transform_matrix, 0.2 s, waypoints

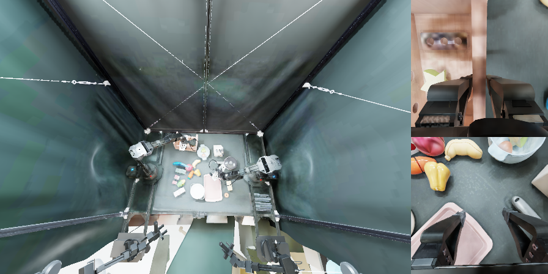R 25 -83 66, 41 47 -78, 77 -64 1, 63. L 230 173 69, -4 -12 -99, -99 12 3, 16. Camera -227 7 1228, 44 -2 -90, 2 -100 3
right matrix: 0.498 0.765 0.408 0.025 0.603 -0.644 0.471 -0.083 0.623 0.011 -0.782 0.066; gripper: 0.063
left matrix: -0.112 -0.993 -0.044 0.230 -0.986 0.117 -0.120 0.173 0.124 0.030 -0.992 0.069; gripper: 0.016

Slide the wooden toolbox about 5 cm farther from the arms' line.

right matrix: 0.499 0.765 0.407 0.025 0.603 -0.644 0.471 -0.082 0.623 0.011 -0.782 0.066
left matrix: -0.098 -0.995 -0.019 0.257 -0.983 0.099 -0.153 0.172 0.155 0.004 -0.988 0.080; gripper: 0.000
